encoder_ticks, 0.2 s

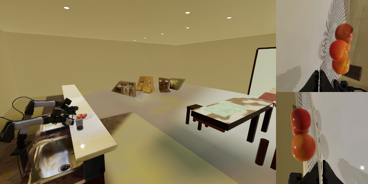R joints 38 129 122 -15 -6 89, 506 195 262, 66 65 -38, -29 -25 -92, 5. L joints 28 111 101 -34 56 -51, 493 337 262, 74 -54 -40, 32 -23 92, 4. Camera 849 -1144 848, 23 94 -24, 97 -24 0
2482,3514,3436,1872,1977,3057,5,2370,3309,3193,1657,2682,1470,4

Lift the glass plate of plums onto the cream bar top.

2485,3540,3432,1915,1956,3040,0,2370,3322,3189,1677,2662,1469,0
